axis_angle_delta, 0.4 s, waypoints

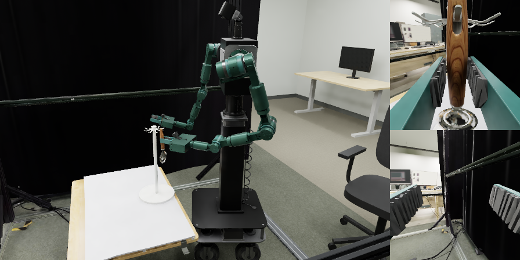R 543 -476 266, 97 0 25, 0 -100 0, 80. L 389 207 360, 91 -41 -1, -41 -91 0, 25. Base. Camera 226 1690 957, -1 -94 -34, -100 1 0

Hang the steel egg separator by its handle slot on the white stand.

right position: 0.0 0.0 0.0; rotation: -1.00 0.00 -0.04 0.1
left position: 0.2 0.0 -0.5; rotation: 0.86 -0.27 0.44 0.4; gripper: 0.0
base: 0.0 0.0 0.0
